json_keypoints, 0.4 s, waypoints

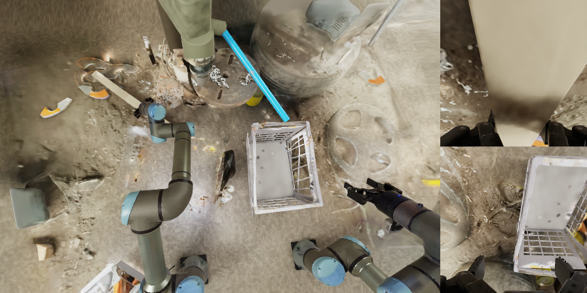R 377 -359 435, 49 2 -87, -3 100 0, 87. L 934 545 49, 46 52 -72, -75 67 0, 50. Camera 425 181 1113, 20 -8 -98, -11 -99 6
{"right": {"points": [317.5, -361.6, 539.8, 378.5, -413.1, 435.3, 375.1, -305.8, 435.6]}, "left": {"points": [878.8, 483.1, 135.6, 907.9, 568.5, 49.2, 960.0, 522.1, 48.9]}}

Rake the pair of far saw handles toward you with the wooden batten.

{"left": {"points": [879.8, 481.5, 150.3, 924.5, 553.5, 64.1, 946.2, 534.2, 64.1]}}
